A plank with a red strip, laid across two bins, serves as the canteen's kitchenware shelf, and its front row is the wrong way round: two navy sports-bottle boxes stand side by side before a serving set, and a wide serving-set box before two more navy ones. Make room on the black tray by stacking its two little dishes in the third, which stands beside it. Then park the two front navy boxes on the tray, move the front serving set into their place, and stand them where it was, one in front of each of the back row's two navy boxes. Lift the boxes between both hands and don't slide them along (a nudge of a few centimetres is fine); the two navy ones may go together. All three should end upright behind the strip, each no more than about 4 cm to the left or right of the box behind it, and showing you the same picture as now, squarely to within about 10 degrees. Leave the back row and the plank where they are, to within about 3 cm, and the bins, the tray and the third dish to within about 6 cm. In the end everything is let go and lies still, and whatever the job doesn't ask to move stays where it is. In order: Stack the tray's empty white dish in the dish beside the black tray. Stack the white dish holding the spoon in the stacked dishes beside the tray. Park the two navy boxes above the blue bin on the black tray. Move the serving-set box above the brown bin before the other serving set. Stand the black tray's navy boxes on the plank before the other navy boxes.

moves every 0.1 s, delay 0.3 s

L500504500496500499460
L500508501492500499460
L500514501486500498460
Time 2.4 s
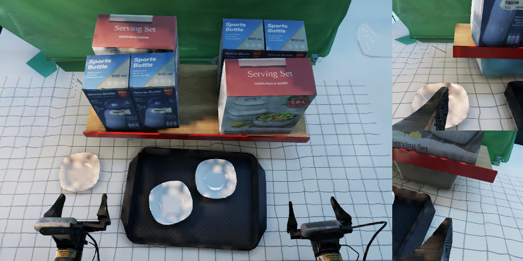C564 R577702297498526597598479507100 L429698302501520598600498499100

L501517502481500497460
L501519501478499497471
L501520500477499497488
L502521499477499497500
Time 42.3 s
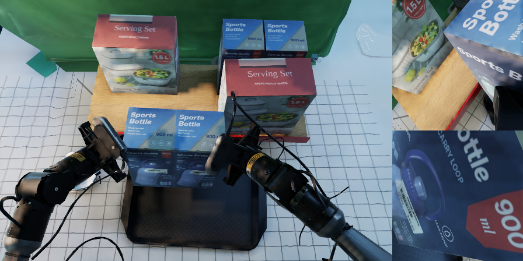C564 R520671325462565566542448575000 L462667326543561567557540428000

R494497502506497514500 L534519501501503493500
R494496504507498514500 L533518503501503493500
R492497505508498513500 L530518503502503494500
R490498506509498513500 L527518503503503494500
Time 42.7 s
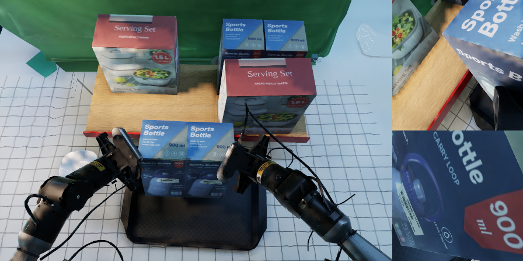C564 R526682323462568562543453577000 L468678324543565563555536425000

R486493507510498513500 L522513503504502494500
R483488509511498512500 L519507503505502495500
R482483508510499510500 L517499501505503495500
R483482506508499509500 L516495498504503496500
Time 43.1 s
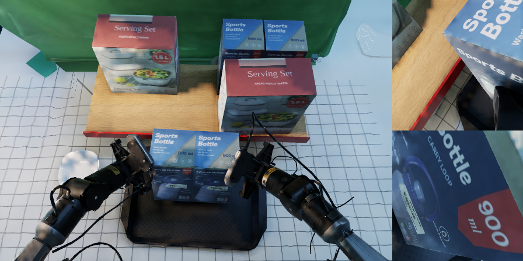C564 R530693322462571559544458579000 L472691325543568559555533423000

R485484504507499508500 L514494497503503497500
R487486503506498506500 L512495497502502497500
R490493502504499505500 L510500497501502498500
R493499500503499503500 L508505496501502499500
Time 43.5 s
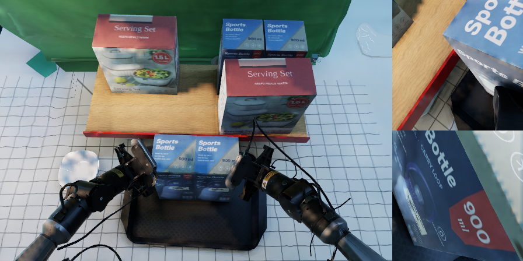C564 R531696322461570560545457579000 L472696324543569558554532422000

R496500500502500503500 L505505497
R499502500501500501500 L503506498501501500500
R511500499 L491503497
R522499499 L479501497
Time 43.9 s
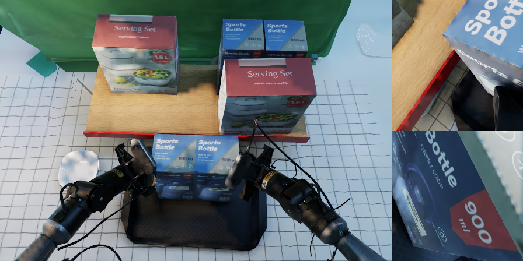C564 R531696323461570560545457578000 L472696325543569559555532423000

R519490496 L483492494
R511482494 L490483492
R506470490 L497468489
R505458489 L497456488
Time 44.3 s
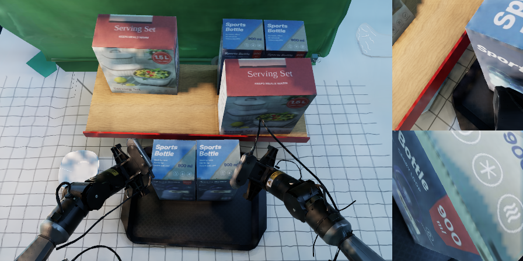C564 R535696322460569560545457578000 L468697325544569558554531422000

R505452487 L496450487
R504452486 L496450486
R504462488 L498460487
R504471491 L498470489
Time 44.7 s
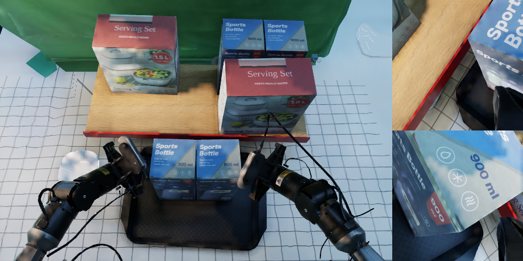C564 R535686320459569560545458579000 L467687322545569557554531421000

R504485494 L498483493
R504493497 L498491496
R504497498 L499494498
R503497499 L499495498
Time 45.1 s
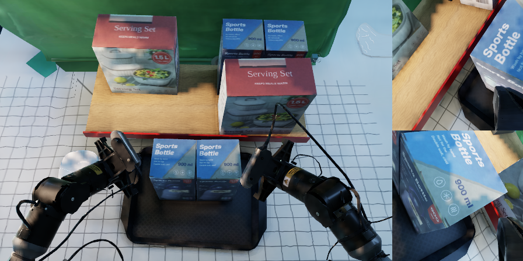C564 R535674317459569560545458579000 L467675319544569557554531421000

R503497499 L499495499
R503497500 L499495499
R502497500 L499496499
L500497500
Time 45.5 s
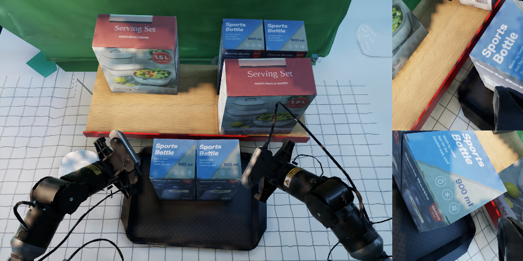C564 R536673316460569560545458579000 L467674318544569557554531421000

hold
hold
hold
hold
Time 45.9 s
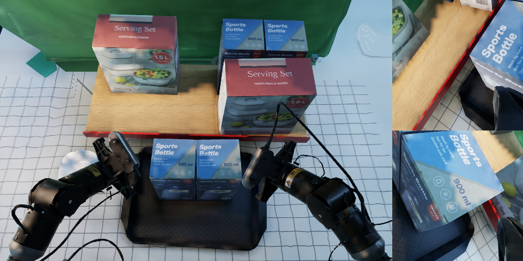C564 R536673316460569561545457578000 L467674318544569558553532422000

R509498505 L509496506502500501500
R518495511501501501500 L518494511
R527493517502500501500 L527493518503499500500
R530492520503499502500 L532495523503498500500
R532492522503499503500 L535497525503498501500
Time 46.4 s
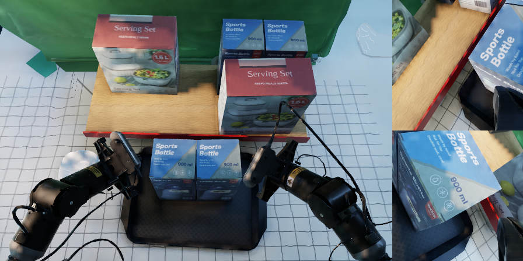C564 R538672317461569561546457578000 L468672318544568559553533422000

R520496516502498502500 L524499518
R520499518501498502500 L524501519502499501500
R524500521500499503500 L528500521503499501500
R531499526501500503500 L535499525503499501500
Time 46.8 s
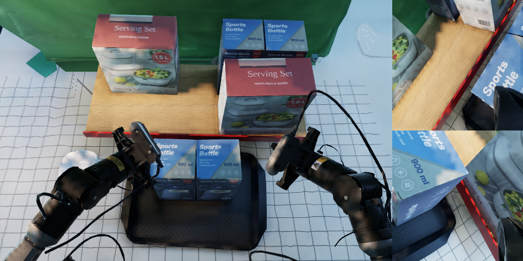C564 R549669323460565565548455575000 L479669324543566562553536424000

R523500520 L527501521
R523501521501499502500 L527502521502499501500
R526502523501499503500 L530503523503499501500
R531502527501500503500 L535503526504499501500
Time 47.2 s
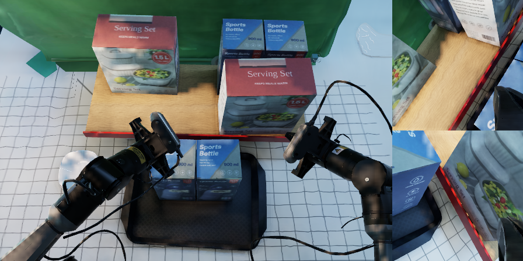C564 R558667330460563566550454574000 L488668330543564564554539425000

R523502522501499503500 L527503521
R521502521501499503500 L525504520502499501500
R520503520501499503500 L523505520502499501500
R520504520501500503500 L523505519
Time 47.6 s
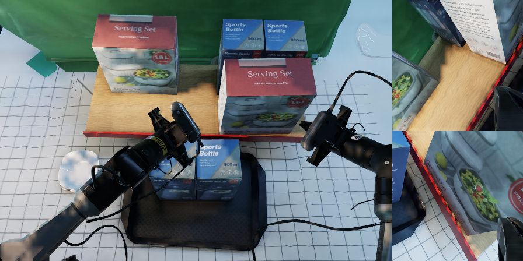C564 R568667337459561568551454573000 L498668337542561567554542428000

R518504517501500503500 L520506517502500501500
R514504514 L517506514
R509503510 L512506510
R507503509 L510506508
